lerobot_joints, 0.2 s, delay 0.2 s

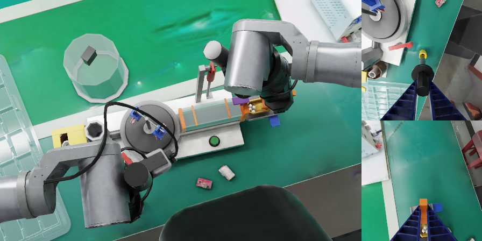R joints -77 -56 76 -99 -74 101 75, 341 -293 147, -11 -50 -86, -98 22 0, 12. L joints -75 57 -66 -137 79 90 67, 228 116 186, 1 -4 -100, -96 -27 0, 22. Camera 138 21 1119, 22 -7 -97, -29 -96 0
{"right_j1.pos": -77.1, "right_j2.pos": -56.5, "right_j3.pos": 76.5, "right_j4.pos": -99.3, "right_j5.pos": -73.7, "right_j6.pos": 101.0, "right_j7.pos": 74.9, "right_grip.pos": 11, "left_j1.pos": -74.9, "left_j2.pos": 57.2, "left_j3.pos": -65.9, "left_j4.pos": -136.7, "left_j5.pos": 79.4, "left_j6.pos": 90.3, "left_j7.pos": 67.2, "left_grip.pos": 21}

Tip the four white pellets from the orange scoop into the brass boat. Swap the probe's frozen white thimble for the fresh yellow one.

{"right_j1.pos": -74.0, "right_j2.pos": -64.2, "right_j3.pos": 74.3, "right_j4.pos": -103.5, "right_j5.pos": -74.9, "right_j6.pos": 93.8, "right_j7.pos": 71.7, "right_grip.pos": 0, "left_j1.pos": -73.2, "left_j2.pos": 56.8, "left_j3.pos": -68.1, "left_j4.pos": -136.3, "left_j5.pos": 76.0, "left_j6.pos": 89.0, "left_j7.pos": 67.4, "left_grip.pos": 0}
